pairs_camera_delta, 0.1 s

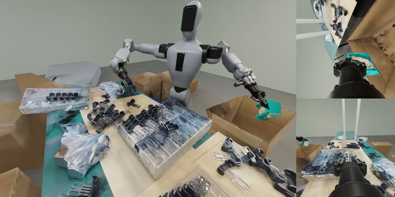R -94 -43 720, 50 74 -45, -83 27 -48, 28. L 777 65 707, 20 87 -44, 19 41 89, 2. Camera 582, 0 -87 -50

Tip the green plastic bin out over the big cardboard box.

R: position x=+0 y=+0 z=+0 rotation rx=-0.1 ry=+0.0 rz=+0.0 grip=+1 | L: position x=-15 y=+1 z=-1 rotation rx=-1.1 ry=+7.6 rz=-11.2 grip=-2
